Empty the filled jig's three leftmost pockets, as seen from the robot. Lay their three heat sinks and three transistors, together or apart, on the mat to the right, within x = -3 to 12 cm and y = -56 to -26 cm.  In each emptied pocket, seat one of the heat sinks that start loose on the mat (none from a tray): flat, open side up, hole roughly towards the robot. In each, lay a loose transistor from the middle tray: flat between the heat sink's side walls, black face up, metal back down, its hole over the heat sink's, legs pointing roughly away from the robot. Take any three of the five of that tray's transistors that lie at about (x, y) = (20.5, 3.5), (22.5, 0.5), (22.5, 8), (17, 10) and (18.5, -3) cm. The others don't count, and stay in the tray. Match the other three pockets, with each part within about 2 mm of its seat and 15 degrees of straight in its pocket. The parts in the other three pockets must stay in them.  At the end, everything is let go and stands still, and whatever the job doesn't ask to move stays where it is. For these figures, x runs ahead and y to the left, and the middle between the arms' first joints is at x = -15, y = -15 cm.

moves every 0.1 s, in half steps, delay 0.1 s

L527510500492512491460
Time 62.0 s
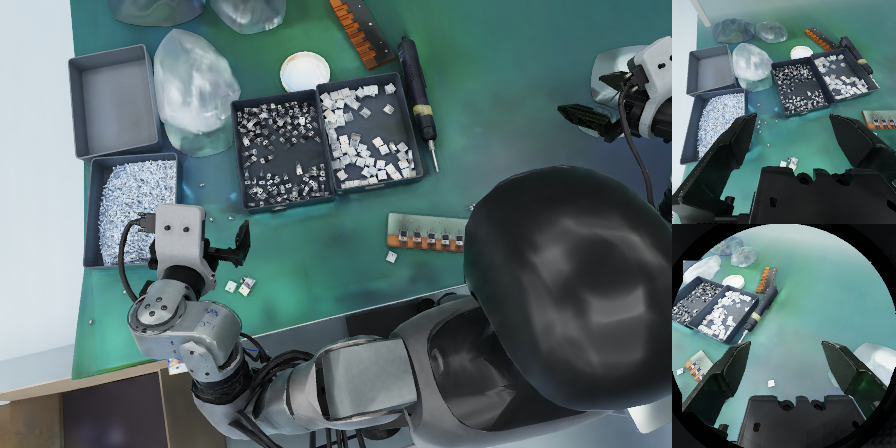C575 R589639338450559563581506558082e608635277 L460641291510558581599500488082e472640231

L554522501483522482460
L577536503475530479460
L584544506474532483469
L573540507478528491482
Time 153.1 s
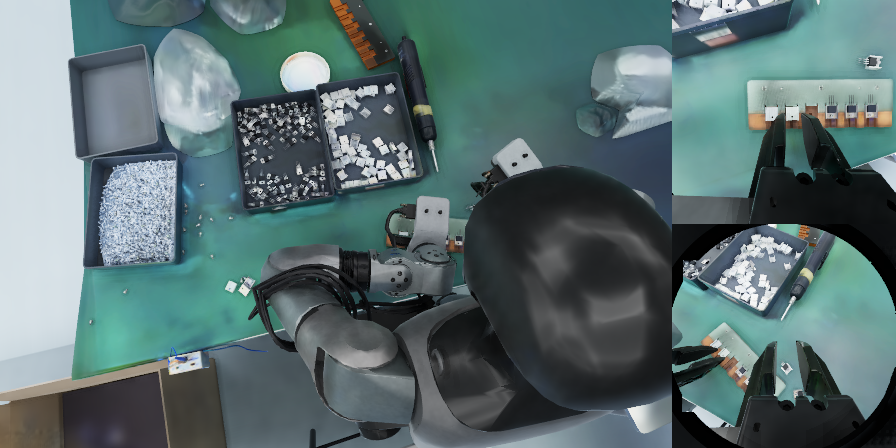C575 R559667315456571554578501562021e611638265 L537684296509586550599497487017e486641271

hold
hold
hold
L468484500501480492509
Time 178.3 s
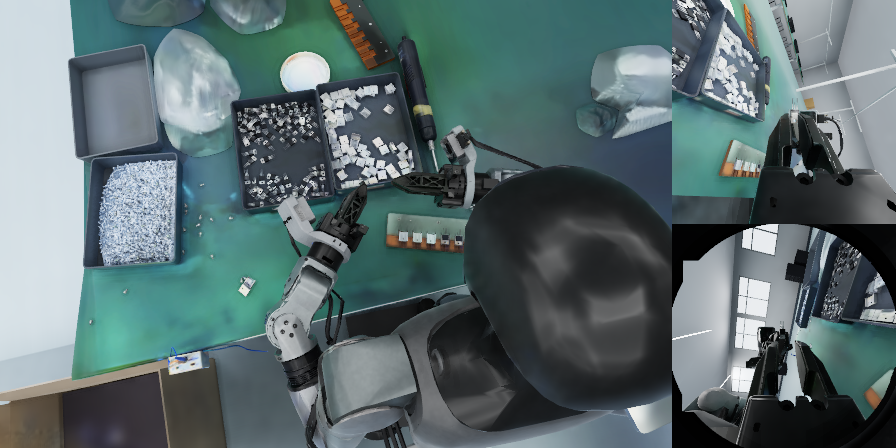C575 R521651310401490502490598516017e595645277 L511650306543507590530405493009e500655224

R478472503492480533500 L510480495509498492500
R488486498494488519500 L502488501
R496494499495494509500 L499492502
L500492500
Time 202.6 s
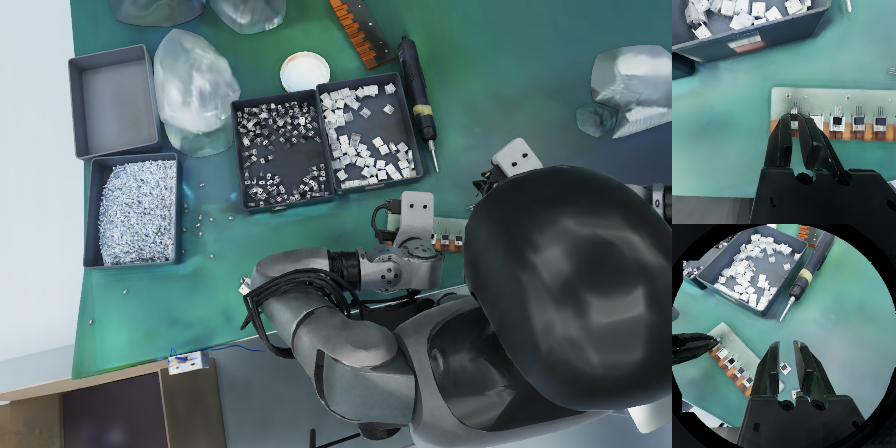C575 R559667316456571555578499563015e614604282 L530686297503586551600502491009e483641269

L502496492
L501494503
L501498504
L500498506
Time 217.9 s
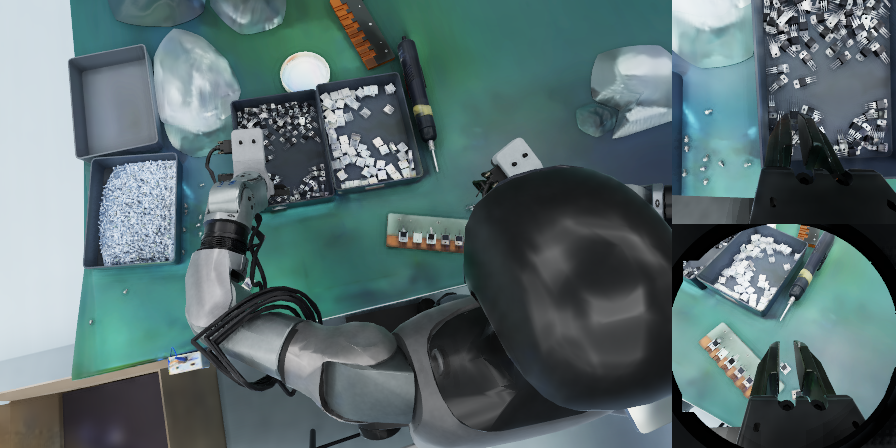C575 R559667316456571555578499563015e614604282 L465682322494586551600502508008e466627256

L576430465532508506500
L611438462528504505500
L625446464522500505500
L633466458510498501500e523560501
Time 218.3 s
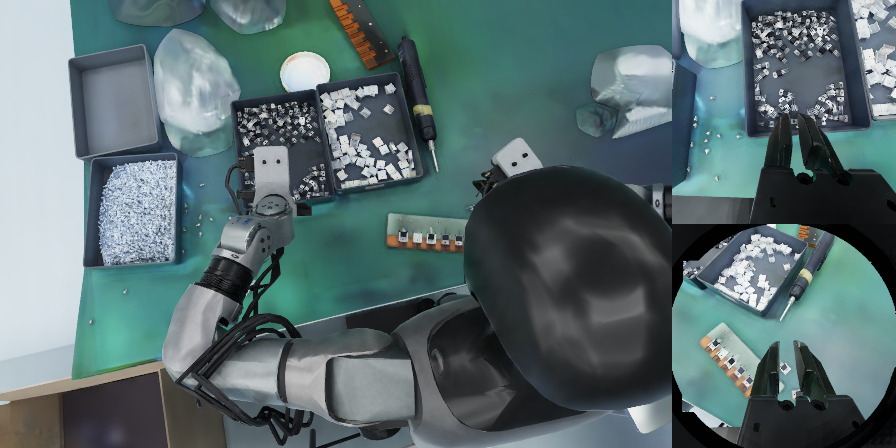C575 R559667316456571555578499563015e614604282 L481673314491578562600507506009e464628248

L630482453502496501500e540580519
L627494452496496501500
L623504451489500503500
L609516455485502500500
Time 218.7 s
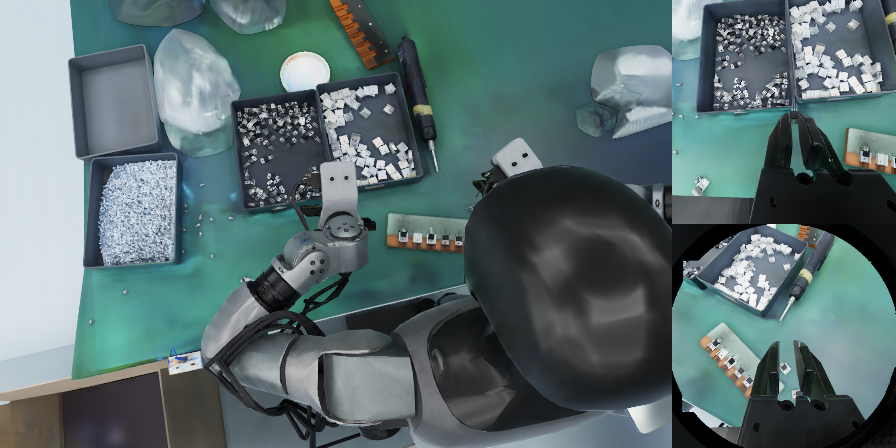C575 R559667316456571555578499563015e614604282 L505671307491578562600505508009e471638253

L592520460485504500500
L582524465487508500500
L582534459484508499500
L591558445475514492500
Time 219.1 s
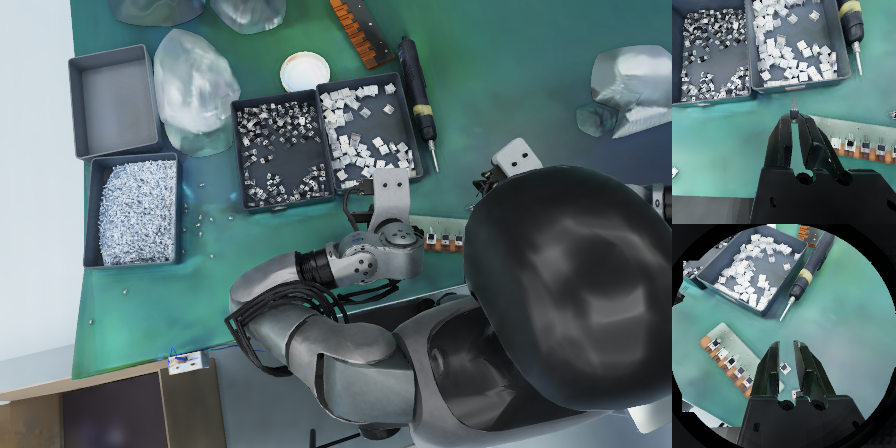C575 R559667316456571555578499563015e614604282 L522671304496580561600504501009e479639266

L588566448475518492500e557526526
L564564464482518492500e538542493
L546548487494518494500
L520526502501510498500
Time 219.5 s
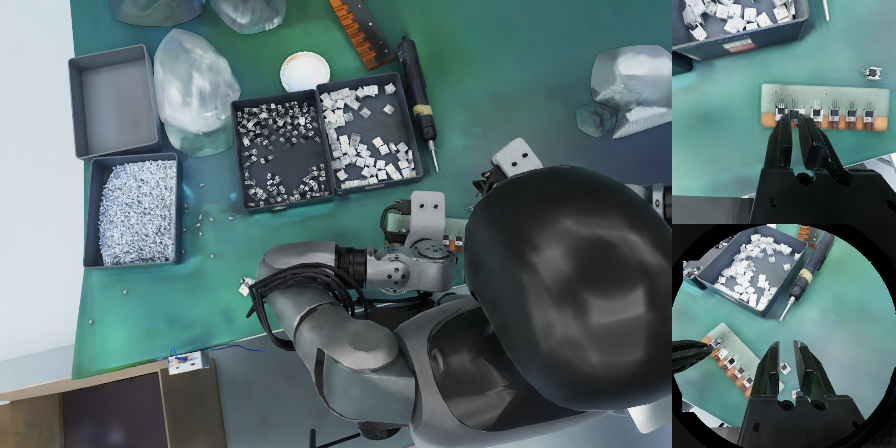C575 R559667316456571555578499563015e614604282 L534682297506587550600498492009e485640272

L513512498503508499500
L505502497
L506500495
L505500497
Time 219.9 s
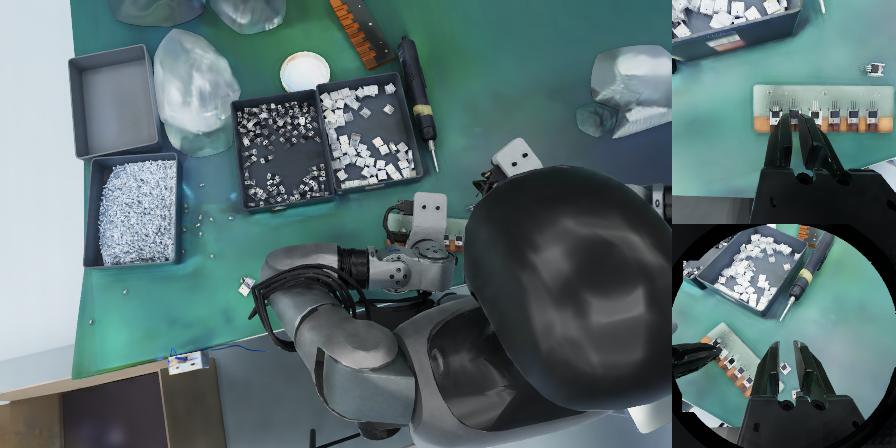C575 R559667316456571555578499563015e614604282 L536684297507586550599498489009e486641272

L505500497
L505500497
hold
hold
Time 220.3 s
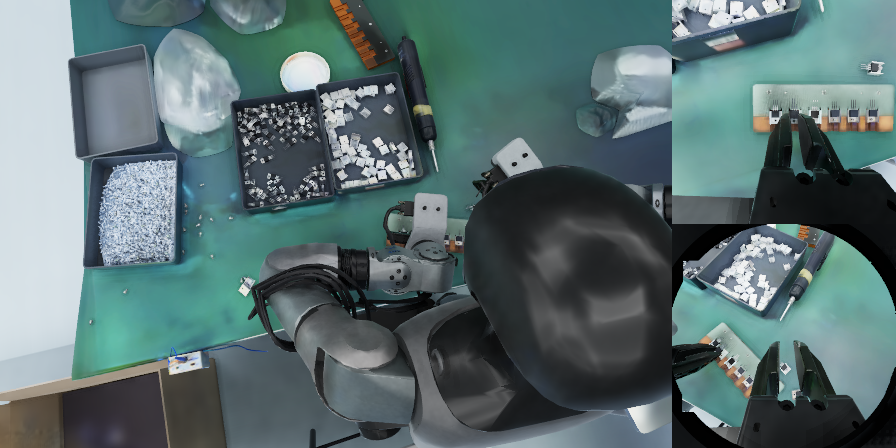C575 R559667316456571555578499563015e614604282 L536684297508586550599498488009e486641271

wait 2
L503500497
L506502495
L505506497
L500508500
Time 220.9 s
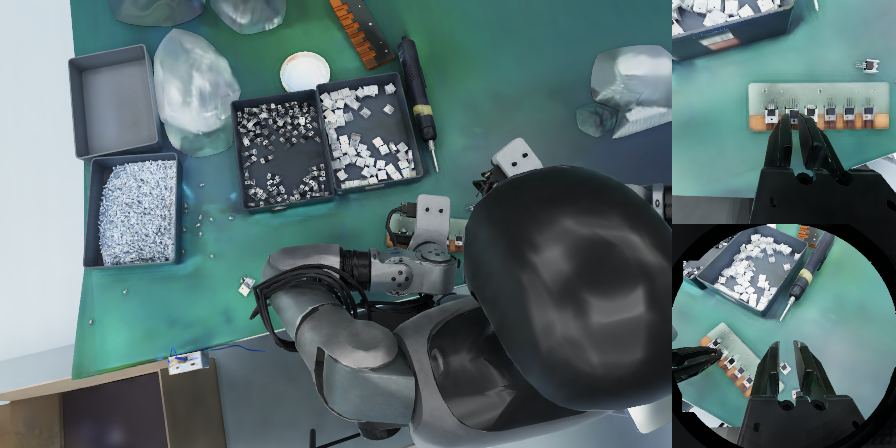C575 R559667316456571555578499563015e614604282 L537684296509586550599497488009e487641271

L497510501
L497510501
L499508502
L500504500
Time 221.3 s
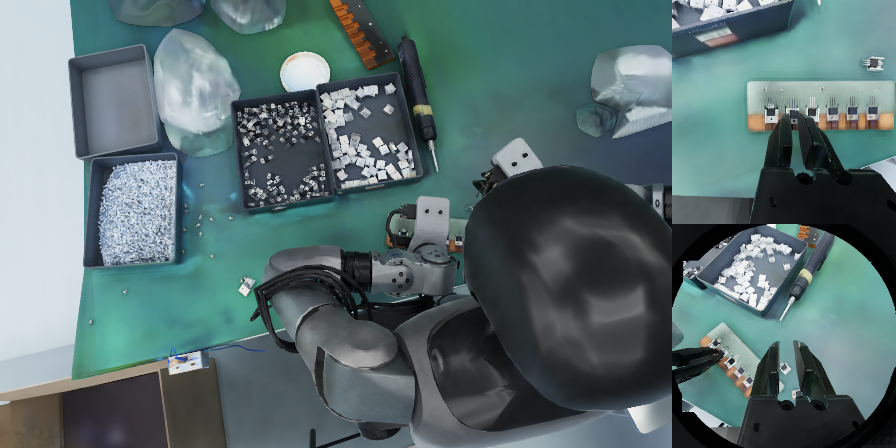C575 R559667316456571555578499563015e614604282 L537685296508586550599498488009e487642271

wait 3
L497502501
L497502503
L497500503
hold
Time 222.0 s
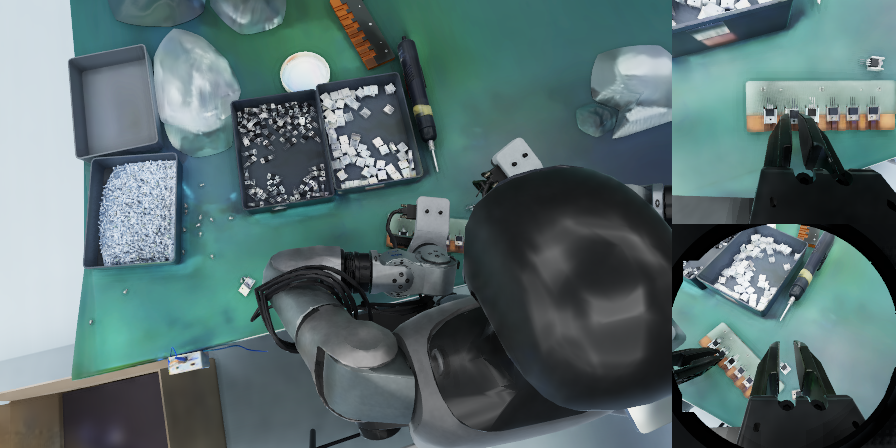C575 R559667316456571555578499563015e614604282 L537686296509586550599497488009e487642271

hold
hold
hold
hold
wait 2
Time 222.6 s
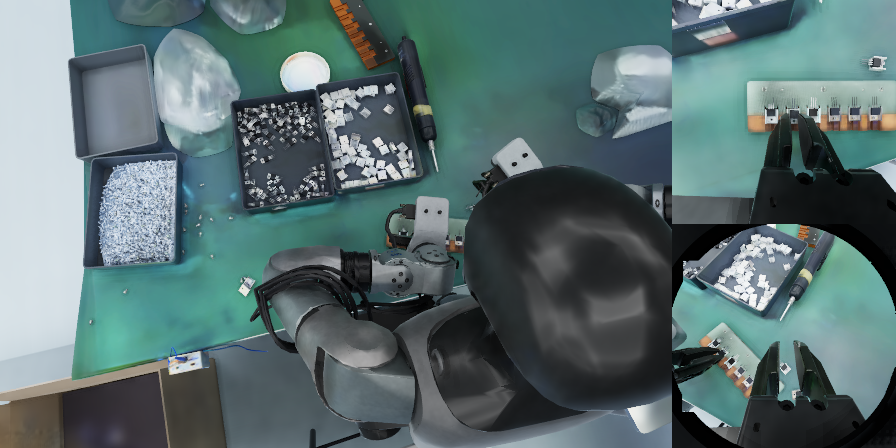C575 R559667316456571555578499563015e614604282 L537686296508586550599497488009e487642271

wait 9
L497500501
hold
hold
hold
hold
L502500501500500500505
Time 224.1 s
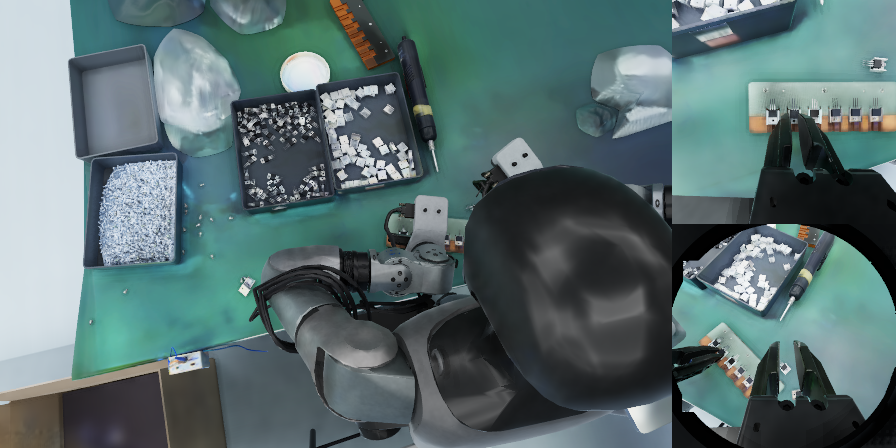C575 R559667316456571555578499563015e614604282 L536686296508586550599498488009e486642271

L500500500500500500505
hold
hold
hold
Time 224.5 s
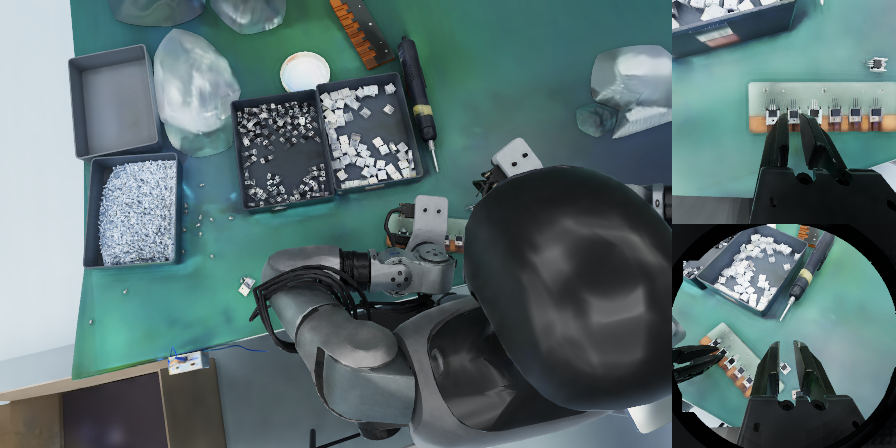C575 R559667316456571555578499563015e614604282 L536686296508586550599497488013e486642271

hold
L500498500
L500494500
L500490500
L500488500
L500492500
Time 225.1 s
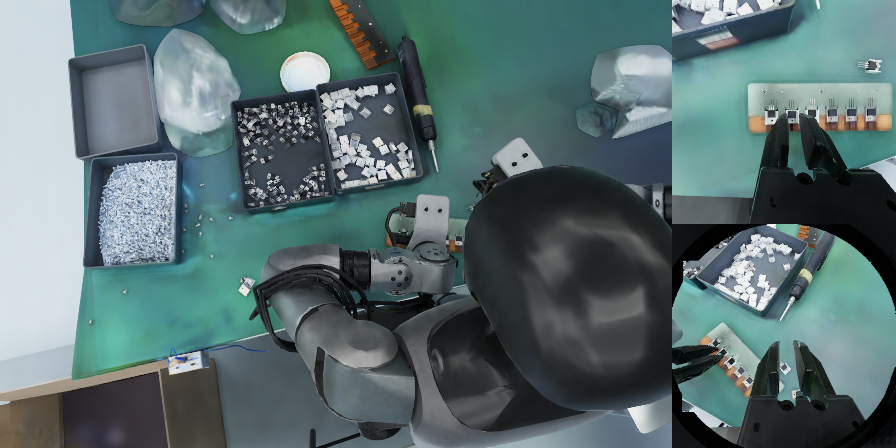C575 R559667316456571555578499563015e614604282 L537684296509586550599497488013e486641271

L498496499
hold
hold
hold
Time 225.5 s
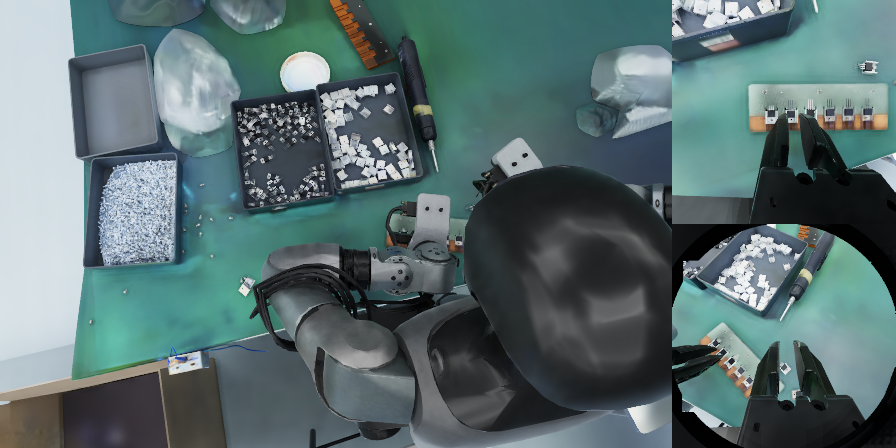C575 R559667316456571555578499563015e614604282 L537684296509586550599497488013e486641272

hold
L491482489507520498532
L484466478516540495532
L478468464526566490519
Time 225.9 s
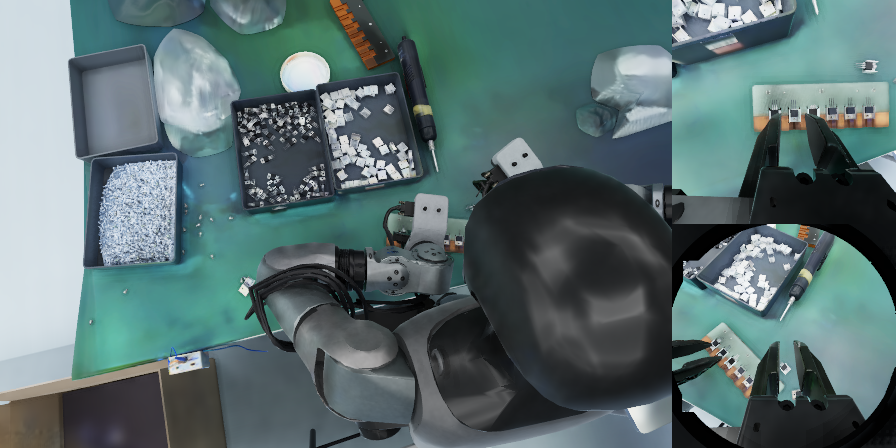C575 R559667316456571555578499563015e614604282 L534681296513584553598498479041e481637269

L480480450533582483500
L483490448532580485500
L492494447530576486500
L499496456523560488500
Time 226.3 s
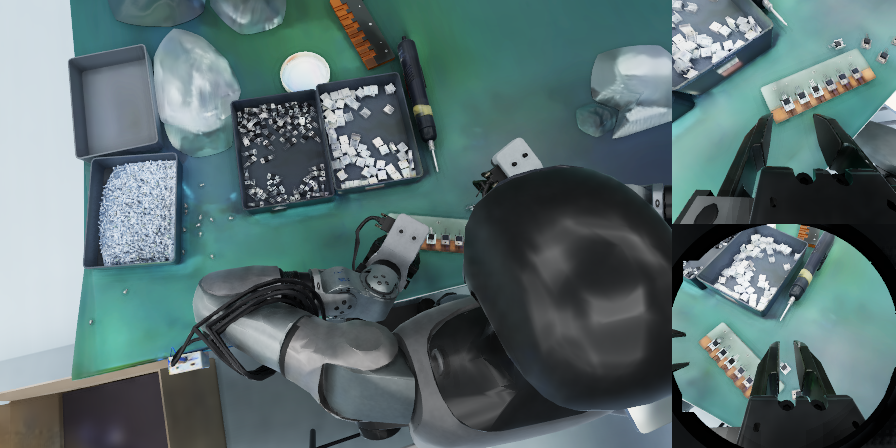C575 R559667316456571555578499563015e614604282 L529678289544571555579498439044e467627260

L496498465518548491500
L503500478508528494500
L500504487503512497500e495500482
L503504490e500506487
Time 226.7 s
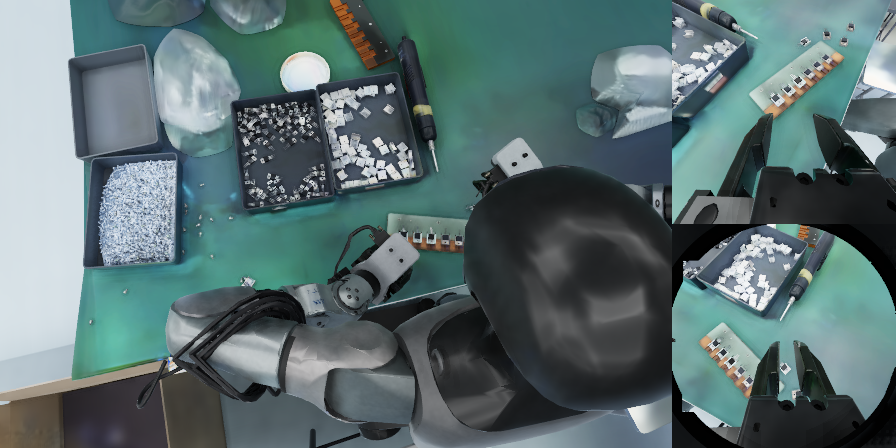C575 R559667316456571555578499563015e614604282 L529678285557565550565500424044e464623254

L499504497
L496502499
L497504497
L497504495
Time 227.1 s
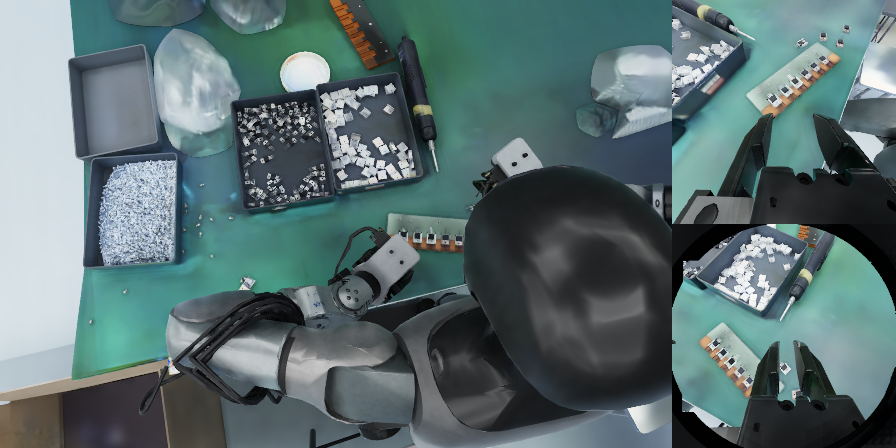C575 R559667316456571555578499563015e614604282 L529678285557565550565501424044e463623253

L499504496
L499504496
hold
hold
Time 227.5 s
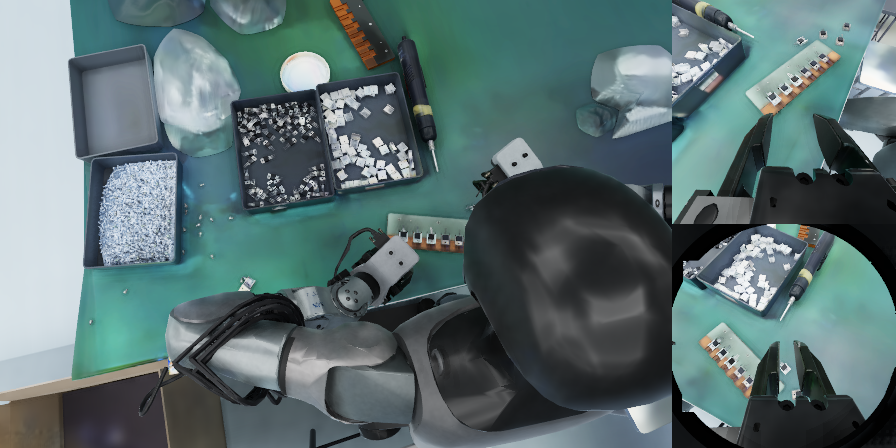C575 R559667316456571555578499563015e614604282 L529678285557565550565500424044e463623253

hold
hold
hold
hold
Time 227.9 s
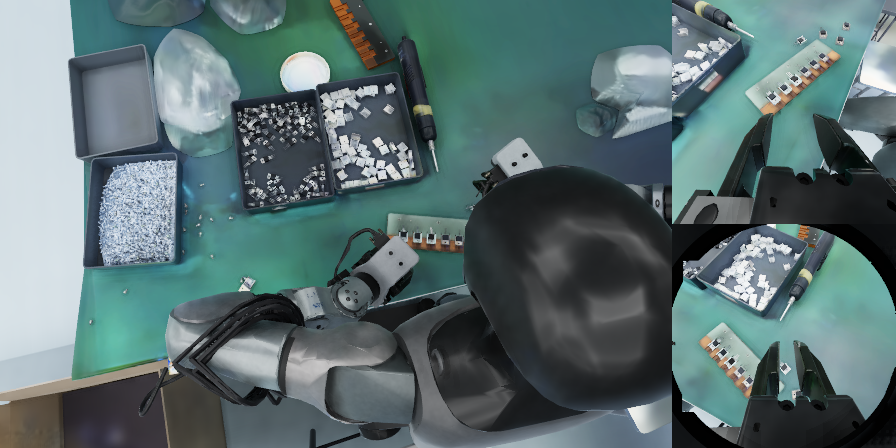C575 R559667316456571555578499563015e614604282 L529678285557565550565500424044e463623253

hold
hold
hold
hold
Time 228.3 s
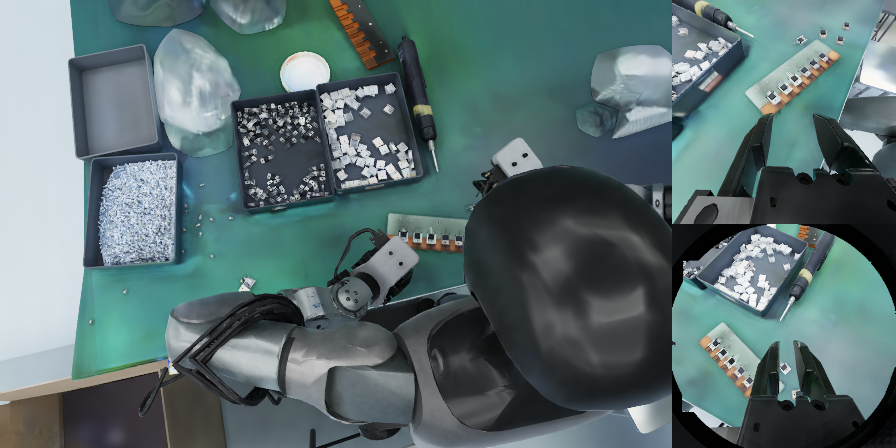C575 R559667316456571555578499563015e614604282 L529678285557565550565500424044e463623253

hold
hold
hold
hold
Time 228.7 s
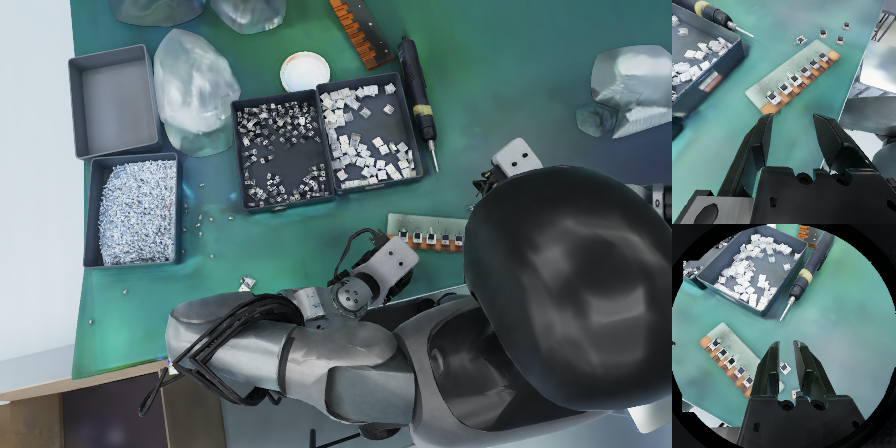C575 R559667316456571555578499563015e614604282 L529678285557565550565500424044e463623253

done
